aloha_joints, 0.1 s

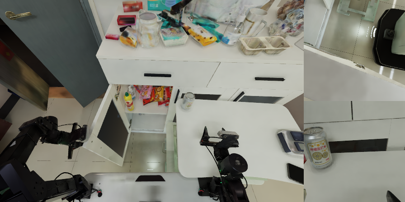R joints -1 2 0 -4 3 4, 245 -318 403, 99 -7 -14, -8 -99 -7, 88. L joints 30 82 52 -70 30 114, 206 323 344, 8 -52 -85, -99 -17 0, 13. Camera 25 -7 993, 55 0 -83, -1 -100 0
[0.527, 1.439, 0.908, -1.230, 0.525, 1.994, 0.15, -0.017, 0.036, 0.007, -0.073, 0.045, 0.074, 1.00]

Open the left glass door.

[0.546, 1.469, 0.930, -1.234, 0.509, 2.012, 0.08, -0.017, 0.036, 0.007, -0.073, 0.045, 0.074, 1.00]
